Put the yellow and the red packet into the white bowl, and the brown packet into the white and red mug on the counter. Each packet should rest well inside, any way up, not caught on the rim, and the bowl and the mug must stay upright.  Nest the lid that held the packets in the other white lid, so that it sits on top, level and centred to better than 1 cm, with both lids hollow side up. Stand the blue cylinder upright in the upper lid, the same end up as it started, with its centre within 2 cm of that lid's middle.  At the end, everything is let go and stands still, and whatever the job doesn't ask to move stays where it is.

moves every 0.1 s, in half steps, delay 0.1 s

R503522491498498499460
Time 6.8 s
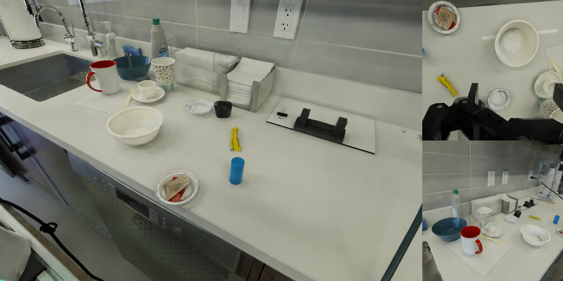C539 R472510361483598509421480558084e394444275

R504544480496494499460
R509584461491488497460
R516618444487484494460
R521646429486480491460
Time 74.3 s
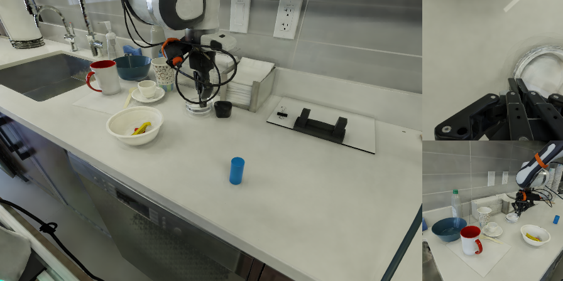C539 R492586404499600500471500596002e421457332

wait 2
R499498497
R499498497
R499498497
hold
R499502497
R497504497
R497506497
R497510497
R496510499
R497510501
R497510503
R496512505
R496514507504498499499
R496516507508498501499
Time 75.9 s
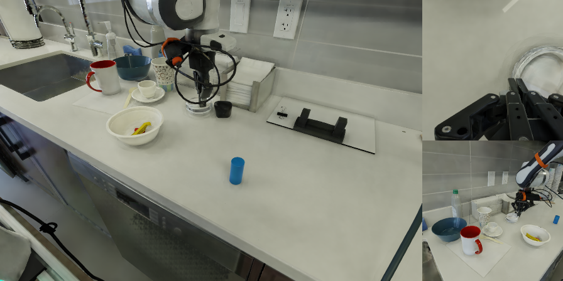C539 R492587404499600500472499596002e421457332

R496518505509498503499
R496518499509498503499
R499518497509498503499
R499518497511498504499
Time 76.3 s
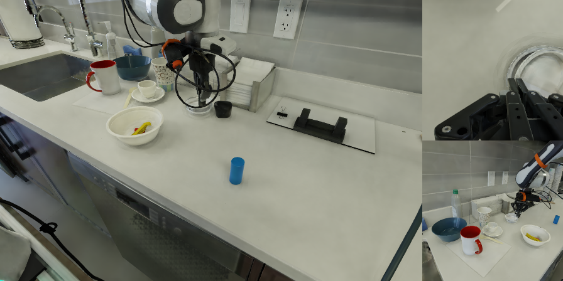C539 R492588405498600505472494596002e422458332

R497518497511498504499
R495518496512496502499
R495518496512496502499
R495518496512496502499
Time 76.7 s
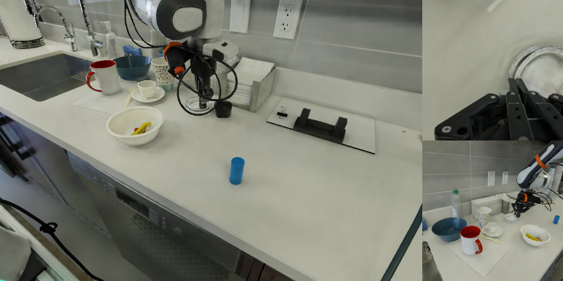C539 R492589406496599512472487595002e423458331

R494520494509498503499
R494520492509498503499
R494514494506498502499
R496510494
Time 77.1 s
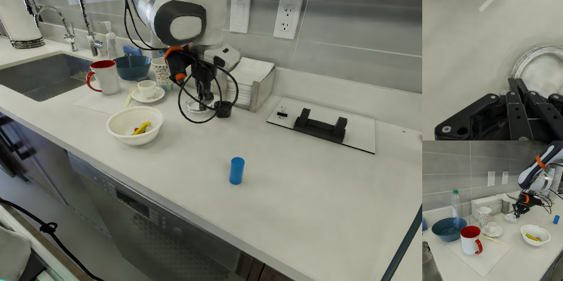C539 R492591405494598517472483595002e424458330

R495506496
R495504496
R495504496
R495504496
R495504496
R495504496
R495504496
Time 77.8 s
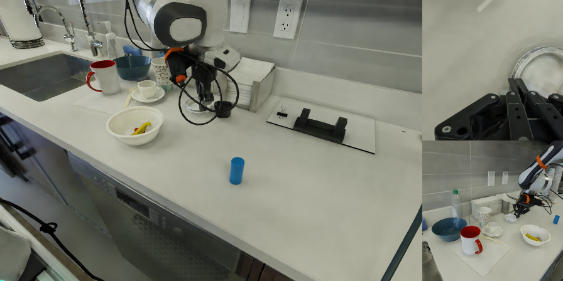C539 R492591406494598517472482594002e425458330

R495502496
R495502496
R495502496
R495502496
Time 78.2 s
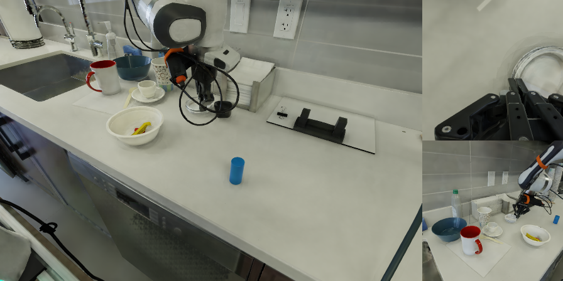C539 R492591406495598517471482594002e425458330

R495502496
R495502496
R497502497
R497502497
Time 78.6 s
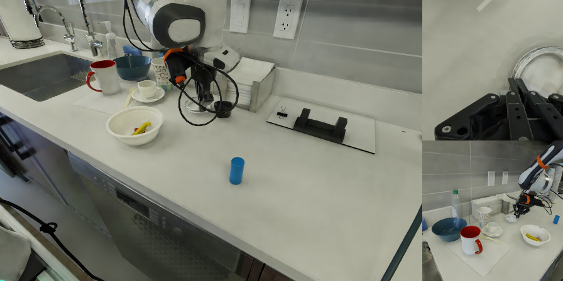C539 R491591405494598517471482594002e424458330

hold
hold
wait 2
R500500500500500500540
R500500500500500500540
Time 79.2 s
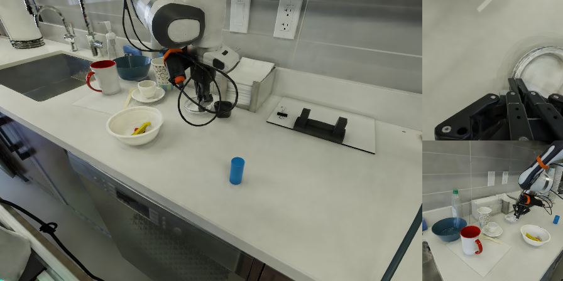C539 R491592405494598517471482594009e424457330

R502500501500500500540
R506494506501500498535
R508492509503500499526
R508492509503500499517
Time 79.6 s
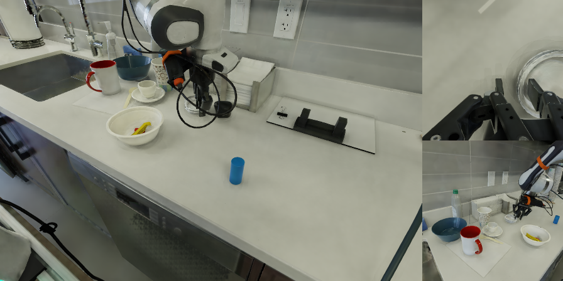C539 R490592404494598516471483594041e424457330

R506492508503500499507
R506494508
R504494506
R503496503
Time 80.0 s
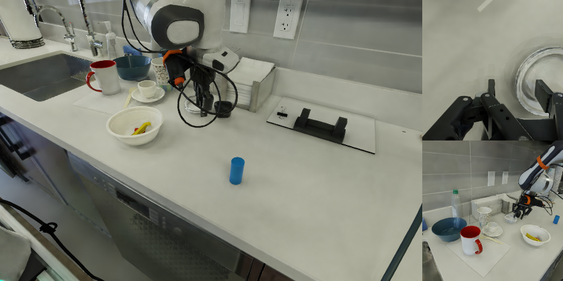C539 R491591405495598517471482594048e424457330

hold
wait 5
R502480488
R504460476
R516446432496500501500
